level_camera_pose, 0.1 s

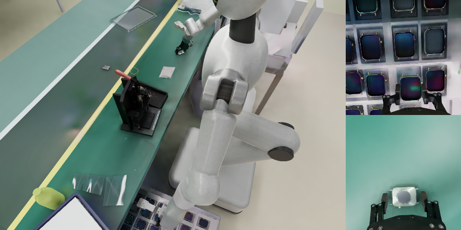R 57 900 1177, -22 91 35, 85 0 52, 61. L -69 1213 177, -23 97 10, 38 0 93, 37. Camera 1249, 0 82 57, 100 0 0
R514725544478591535585500552061 L483803294477597510538500593037

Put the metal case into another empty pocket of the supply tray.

R514727544478591535585500552062 L482806294477597509537500593027
